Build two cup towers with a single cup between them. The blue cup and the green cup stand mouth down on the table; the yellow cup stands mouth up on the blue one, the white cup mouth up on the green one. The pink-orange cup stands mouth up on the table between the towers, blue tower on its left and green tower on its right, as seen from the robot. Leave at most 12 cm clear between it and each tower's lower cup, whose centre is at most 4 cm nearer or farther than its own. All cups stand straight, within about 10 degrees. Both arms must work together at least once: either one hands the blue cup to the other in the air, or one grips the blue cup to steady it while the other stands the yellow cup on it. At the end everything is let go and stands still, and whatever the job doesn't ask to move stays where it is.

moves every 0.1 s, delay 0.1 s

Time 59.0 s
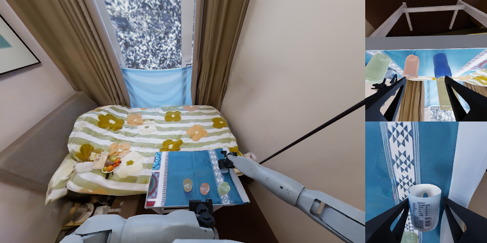C543 R585722343499599516600500504068e636623250 L525699282500585553400500500083e418642240 E500543

R500493507501500500489
R504490511502501500489
R503494506501500499489
R502496503500500499494
R502496502500500500494
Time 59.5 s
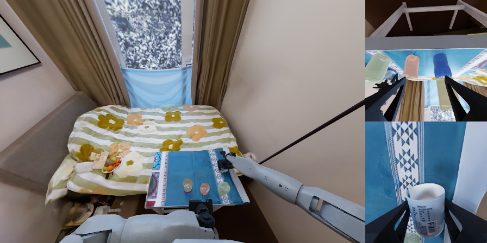C543 R584722344499599516600500504063e636622252 L525699282500585553400500500083e418642240 E500543

R500496502501500500494
R500497502500500500505
R500498501
R499498501
R500498500
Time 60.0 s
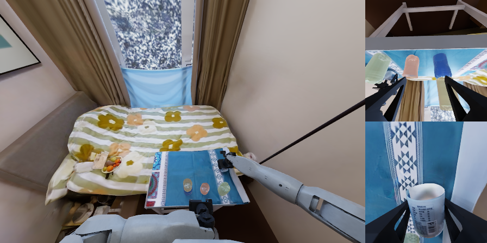C543 R585721344499599517600500504063e637621252 L525699282500585553400500500083e418642240 E500543

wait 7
R500493500
R500489500
R503471496506499503500
R505456493510499507500e538469482
R516453483516499511500e552458465
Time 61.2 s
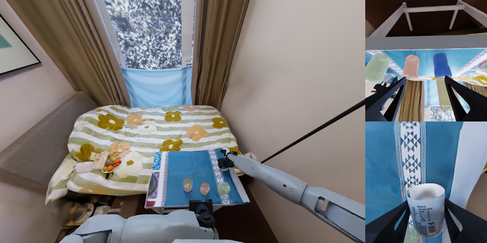C543 R582711344492597523600506506063e642617248 L525699282500585553400500500083e418642240 E500543

R525463477518499511500
R522475476515499509500e538467461
R518479469515499510500e535467458
R512487477511499507500
R515485476513499508500
